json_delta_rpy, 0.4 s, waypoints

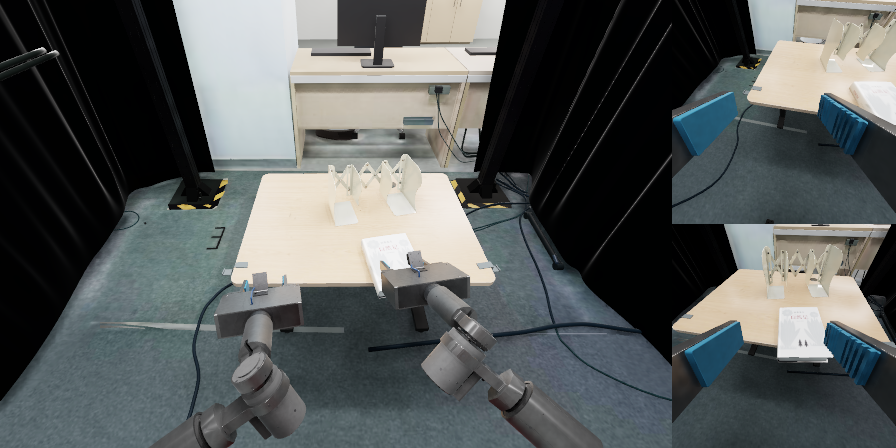R 543 -148 212, 85 16 -50, 18 -98 -1, 74. L 489 154 210, 85 15 -50, 18 -98 0, 74. Base. Head 0 41. Camera 56 1 768, 75 0 -66, 0 -100 0

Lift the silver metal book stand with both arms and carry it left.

{"right": {"rotation": {"roll": 0.0, "pitch": 0.0, "yaw": 0.1}}, "left": {"rotation": {"roll": -0.1, "pitch": -0.1, "yaw": 0.0}}, "base": {"forward": 17.0, "left": -8.8, "turn_left": 0.1}}
